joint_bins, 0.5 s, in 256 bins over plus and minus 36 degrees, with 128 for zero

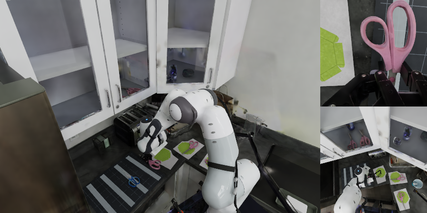R joints -1 32 6 -125 -8 157 -9, 542 60 85, -2 0 -100, -34 94 0, 32. Camera -211 460 1067, 71 -46 -54, -55 -84 0

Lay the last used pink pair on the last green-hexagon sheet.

94 151 126 153 128 127 86 0
